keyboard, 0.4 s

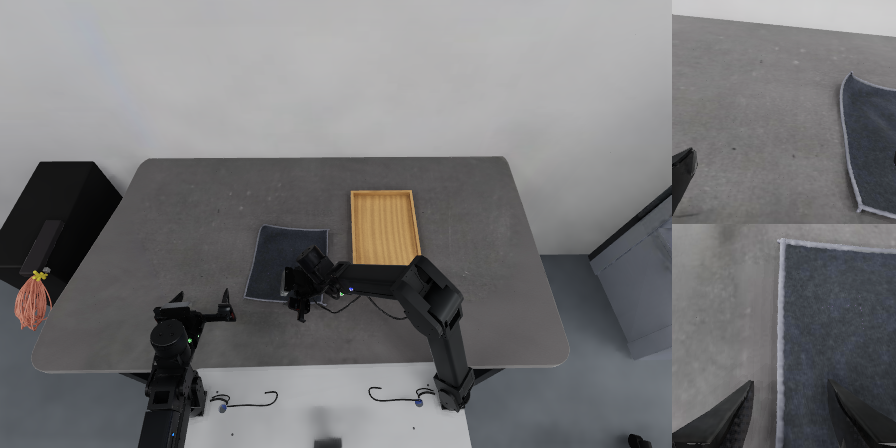R -133 952 382, -65 75 4, 7 1 100, 40. L -333 868 354, 2 31 95, 99 -10 1, 114. Camera 981, 0 84 55, 100 0 0

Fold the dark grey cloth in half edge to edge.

R> f8 x1
